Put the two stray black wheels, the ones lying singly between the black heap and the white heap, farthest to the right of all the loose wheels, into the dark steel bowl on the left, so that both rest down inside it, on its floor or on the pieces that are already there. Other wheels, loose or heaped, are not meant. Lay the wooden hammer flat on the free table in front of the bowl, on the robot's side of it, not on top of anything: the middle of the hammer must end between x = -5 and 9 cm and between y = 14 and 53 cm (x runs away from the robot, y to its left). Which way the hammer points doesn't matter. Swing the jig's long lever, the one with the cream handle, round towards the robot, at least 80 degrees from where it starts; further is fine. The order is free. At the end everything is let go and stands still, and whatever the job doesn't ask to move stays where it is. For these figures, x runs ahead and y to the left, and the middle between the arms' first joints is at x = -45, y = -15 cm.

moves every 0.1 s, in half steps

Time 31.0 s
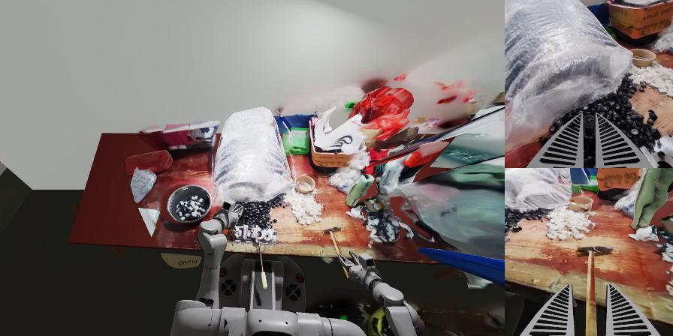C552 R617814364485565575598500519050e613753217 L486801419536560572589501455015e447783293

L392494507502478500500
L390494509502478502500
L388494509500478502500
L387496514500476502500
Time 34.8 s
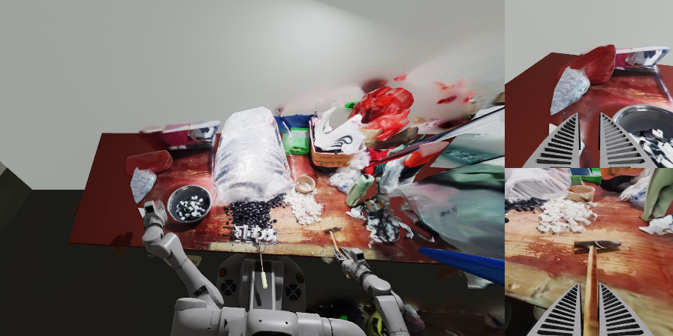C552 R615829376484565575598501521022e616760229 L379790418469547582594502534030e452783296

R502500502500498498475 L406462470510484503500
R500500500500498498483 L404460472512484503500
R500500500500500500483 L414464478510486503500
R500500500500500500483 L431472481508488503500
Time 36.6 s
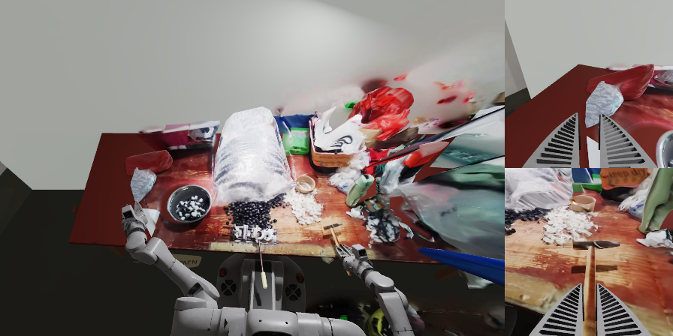C552 R614819377484565575598500521019e617758229 L357782411457539581588501547030e449782298

R443416520504490502490
R428430537506488502490
R416440556508486503490
R408450564510484503490
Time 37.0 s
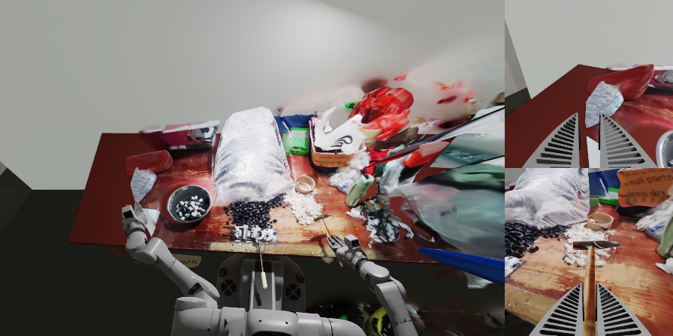C552 R598805384475562575595501530019e621759237 L357782411457539581588501547030e449782298

R404454561510482501490
R402456557510482501490e524498565
R395464547508482501490e522496563
R394468539508482501490
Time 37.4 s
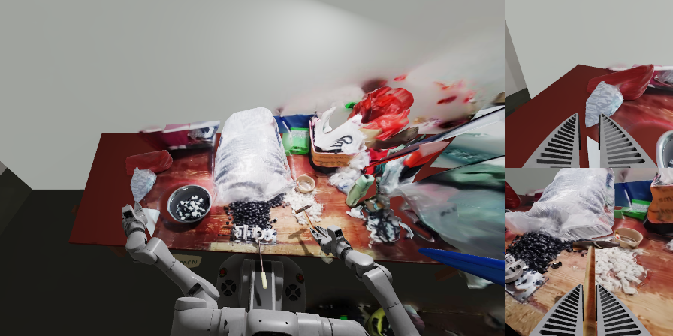C552 R576800392465559573590501543019e625760250 L357782411457539581588501547030e449782298

R390472531506480502490
R388472528506480502490
R389474523506482500490
R389478521504482500490
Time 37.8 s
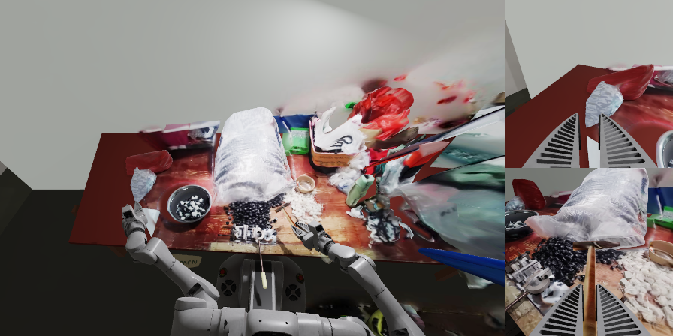C552 R552800395454558568583501555019e625762263 L357782411457539581588501547030e449782298

R387476520504482500490
R389472523506482502490
R387472522506482502490
R391476523504482500490
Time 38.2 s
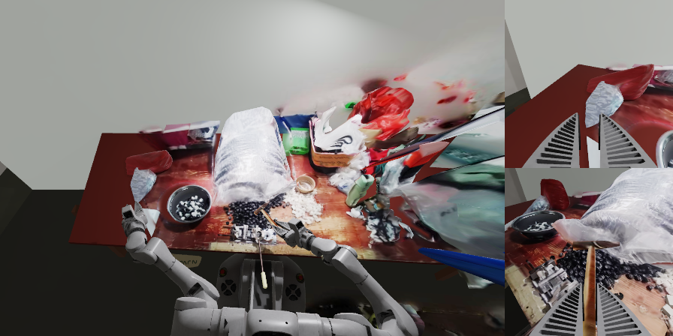C552 R528799396445558560574501567019e620766278 L357782411457539581588501547030e449782298

R389478521504484502490
R389476519506484502490
R384480510504484502490
R384480508502482502490
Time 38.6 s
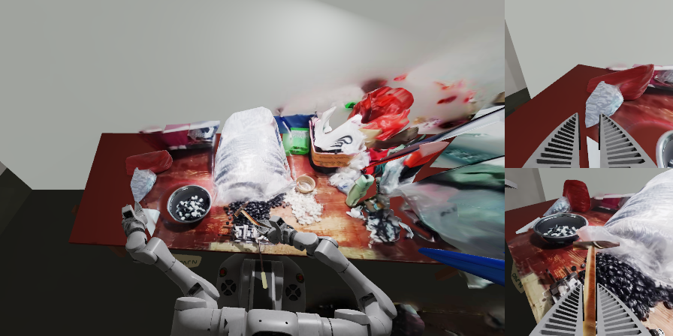C552 R505799396438558553565501576019e609771292 L357782411457539581588501547030e449782298

R384482504502482500490e445502572
R384484500502484500490
R386482500502484502490
R383484496502484502490
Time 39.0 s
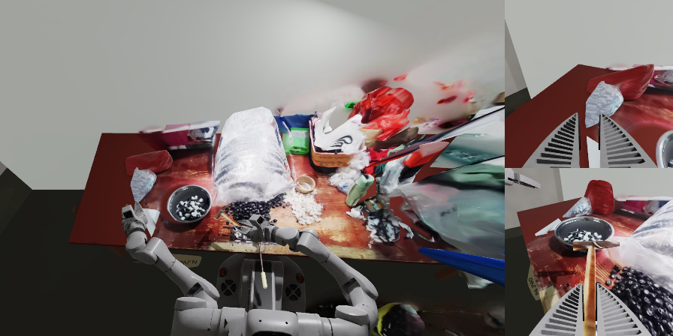C552 R481799394432559545555500583019e597771304 L357782411457539581588501547030e449782298

R381486492502484500490
R379486488502482500490e436482558
R379486488500482500490e438476558
R381482492500484502490
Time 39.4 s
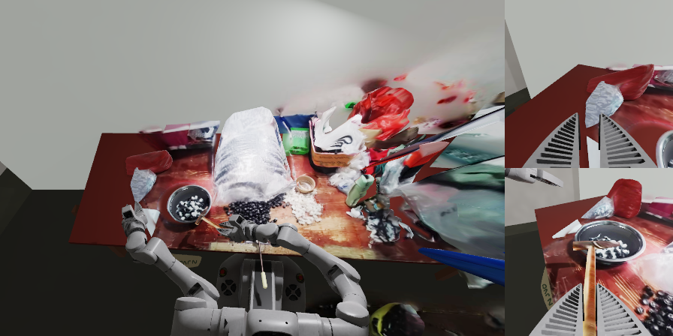C552 R458800390429560536545500589019e583768315 L357782411457539581588501547030e449782298

R377482486500484502490
R377484486502482502490
R375484486502482502490
R377486488500484502490
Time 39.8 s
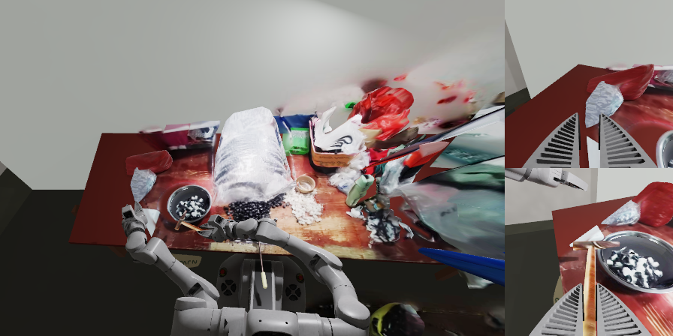C552 R435801386425561526533500594019e568763322 L357782411457539581588501547030e449782298

R385504490500484500490
R393522491500486500490
R416548500500492498490
R434564502500494498490
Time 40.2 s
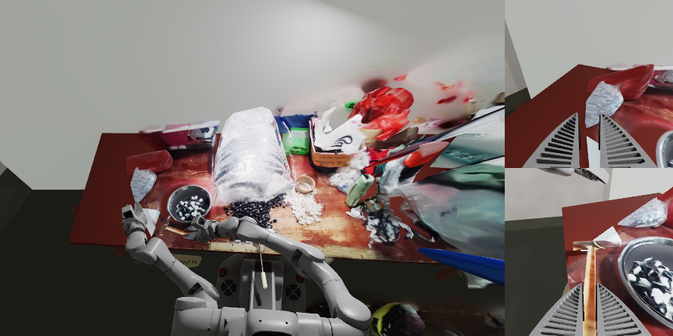C552 R417810385425563520526500597019e552757324 L357782411457539581588501547030e449782298

R452572503500496496490
R460568505
R472554502
R480546499
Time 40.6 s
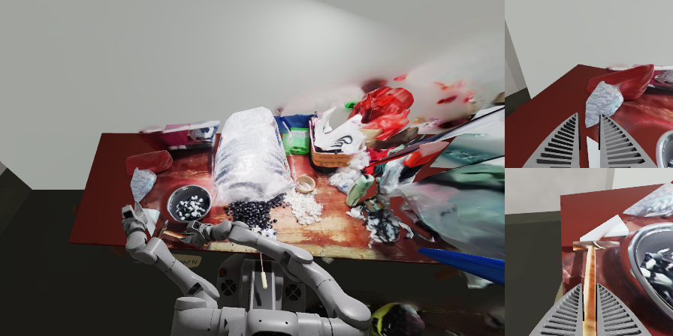C552 R412822387426565519525499597019e544756321 L357782411457539581588501547030e449782298

R488534497
R492522495
R491508493
R493502492
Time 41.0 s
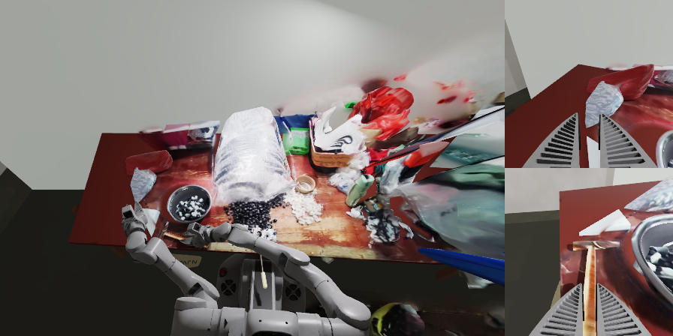C552 R411828387426565519525499597019e541756319 L357782411457539581588501547030e449782298

R494498494
R494498494e496494504
R494498494
R496494504
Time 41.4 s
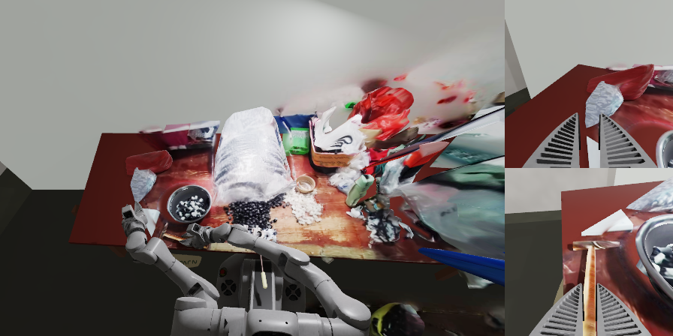C552 R410828386426565519524499597019e541756319 L357782411457539581588501547030e449782298

R498496502
R498496500
R496496500
R496498498
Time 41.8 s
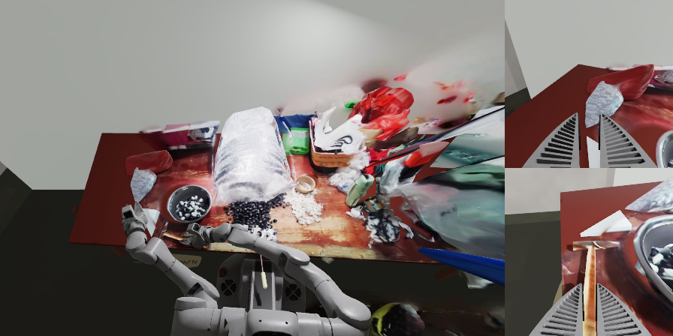C552 R410828387426564519525500597019e541756319 L357782411457539581588501547030e449782298

hold
hold
hold
hold
R500500500498500498528
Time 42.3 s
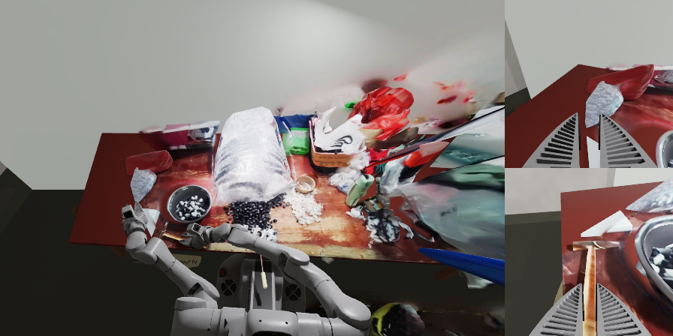C552 R410828386426564519524500597019e541756319 L357782411457539581588501547030e449782298

R500500500498500498528
R500500498500500500523
R504504498
R504506498
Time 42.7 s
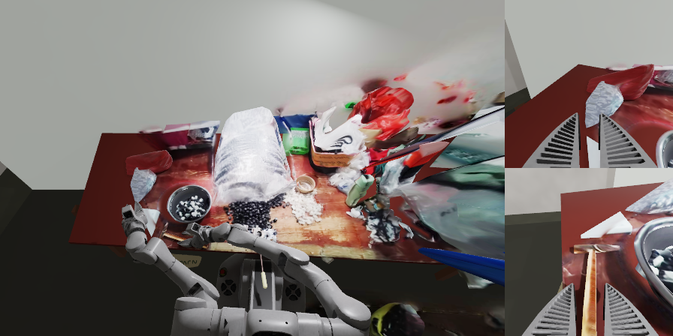C552 R410827386426564519524500597044e541756320 L357782411457539581588501547030e449782298

R502504500
hold
R512480497
R524458494
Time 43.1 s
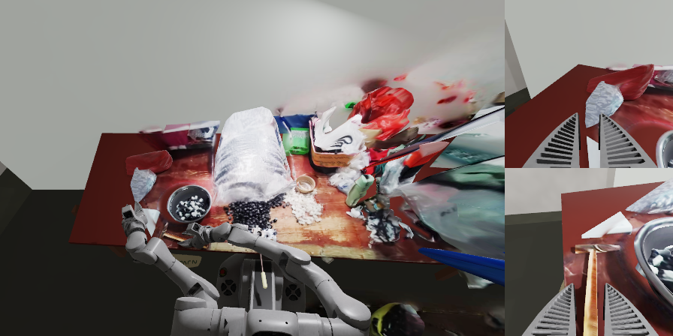C552 R411825385426564519524500597044e544757321 L357782411457539581588501547030e449782298

R542436493
R556422494502500502500
R570424493502502506500
R580430491505502510500
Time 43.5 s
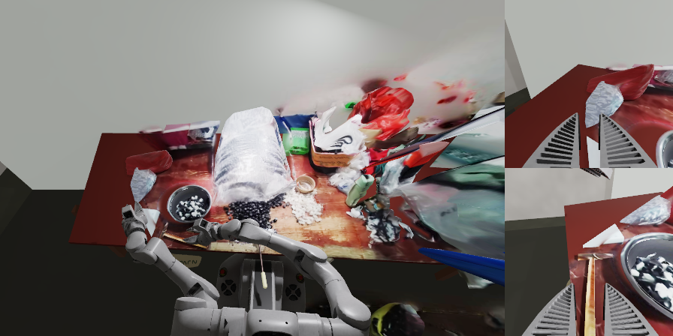C552 R422809383423561520525500597044e559759324 L357782411457539581588501547030e449782298

R585442484505504512500
R589446484503504512500
R575458483501504510500
R561466488503504508500
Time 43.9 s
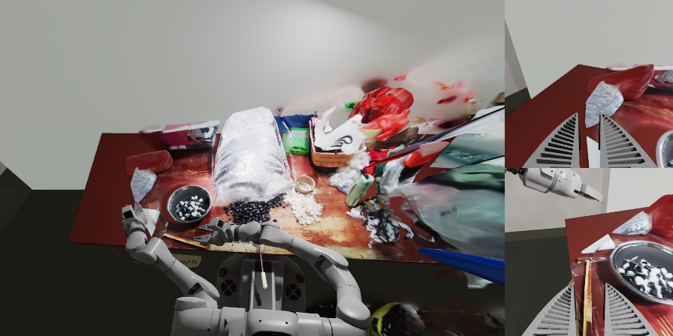C552 R436797380419554523527500596044e577764322 L357782411457539581588501547030e449782298

R534486492
R514500497
hold
hold
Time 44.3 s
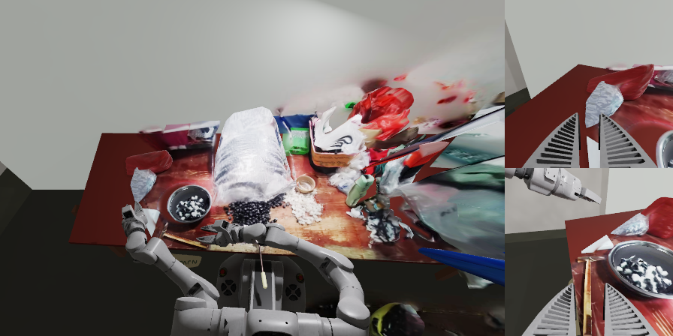C552 R440796380419553523528500596044e581764320 L357782411457539581588501547030e449782298

hold
hold
hold
hold
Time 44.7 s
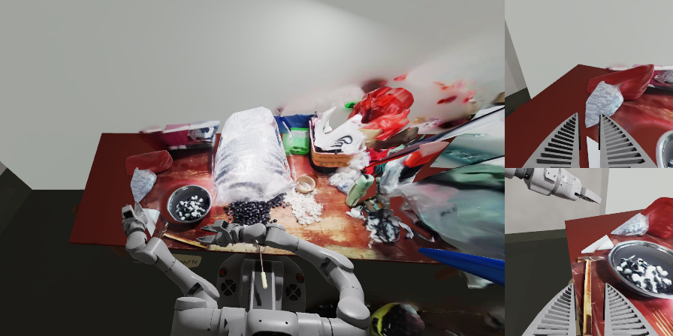C552 R440796379419553524528500596044e581765320 L357782411457539581588501547030e449782298

hold
hold
hold
hold
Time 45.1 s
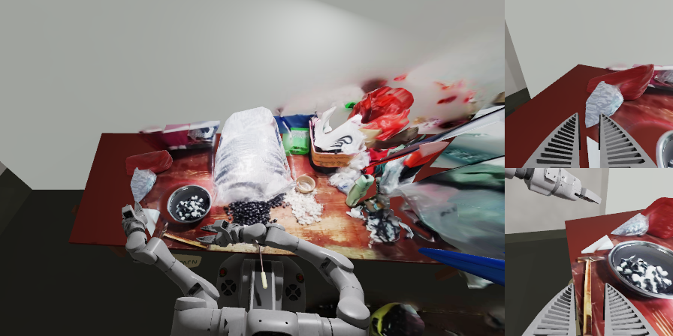C552 R440796379419553524528500596044e581765320 L357782411457539581588501547030e449782298

hold
hold
hold
hold
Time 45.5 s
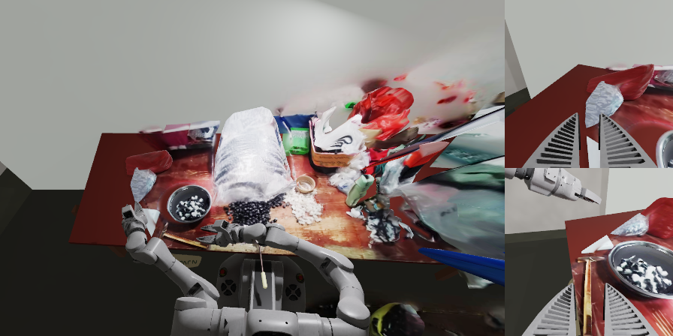C552 R440796379419553524528500596044e581765320 L357782411457539581588501547030e449782298

done
